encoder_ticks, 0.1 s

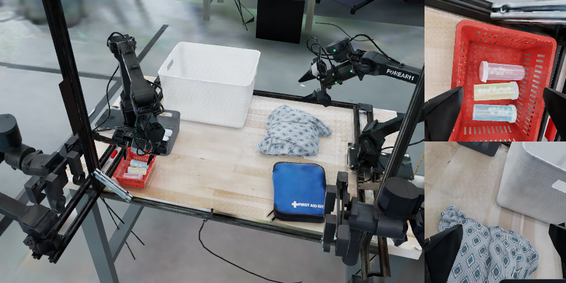R joints -19 49 49 -39 -14 -35, 62 -186 243, 5 79 -61, 92 20 33, 80. L joints -51 98 67 -58 18 25, -271 321 91, -20 21 -96, -17 95 25, 71. Camera -1148 -154 976, 75 18 -64, 24 -97 1
1830,2609,2611,1606,1890,1646,80,1469,3158,2814,1385,2253,2332,71

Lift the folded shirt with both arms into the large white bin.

1747,2722,2635,1546,1827,1490,80,1469,3158,2814,1385,2253,2332,71
